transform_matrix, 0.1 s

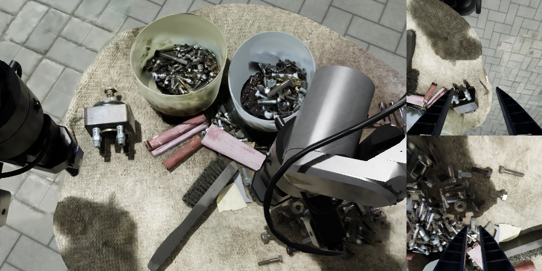R 336 -84 39, 0 0 -100, -63 78 0, 18. L 273 250 144, 0 0 -100, -1 100 0, 69. Camera 134 -5 767, 34 8 -94, 22 -98 0
right matrix: -0.779 -0.627 0.004 0.336 -0.627 0.779 0.004 -0.084 -0.005 0.000 -1.000 0.039; gripper: 0.018
left matrix: -1.000 -0.008 0.002 0.273 -0.008 1.000 0.003 0.250 -0.002 0.003 -1.000 0.144; gripper: 0.069

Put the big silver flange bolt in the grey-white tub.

right matrix: -0.781 -0.625 -0.001 0.335 -0.625 0.781 0.003 -0.084 -0.001 0.003 -1.000 0.022; gripper: 0.019
left matrix: -1.000 -0.009 0.003 0.273 -0.009 1.000 0.003 0.250 -0.003 0.003 -1.000 0.144; gripper: 0.070
